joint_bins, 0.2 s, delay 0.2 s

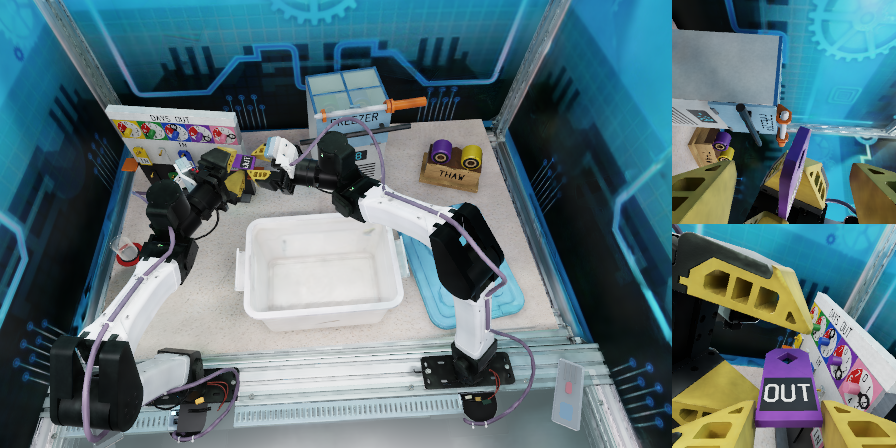R joints 40 111 85 24 -34 -21, 375 139 301, 26 96 -2, 91 -24 34, 29. L joints -9 67 40 26 24 -94, 375 178 303, 84 -54 -1, 4 5 100, 59. Camera -183 2 945, 53 -3 -85, -5 -100 0

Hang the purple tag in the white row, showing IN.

128 128 127 129 128 208 66 128 128 128 128 128 128 165
